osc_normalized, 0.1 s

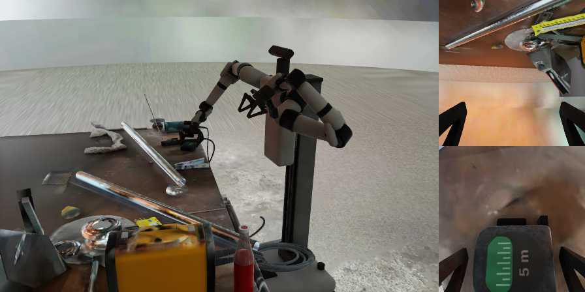R 327 -400 29, 42 58 -70, 80 -60 -1, 89. L 280 249 380, 78 -2 -63, 2 100 -1, 89. Camera 923 1696 816, -33 -88 -34, -94 35 0

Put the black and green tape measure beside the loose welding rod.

[0.000, 0.000, 0.000, 0.000, 0.000, 0.000, -0.98, 0.000, 0.000, 0.000, 0.000, 0.000, 0.000, -0.98]
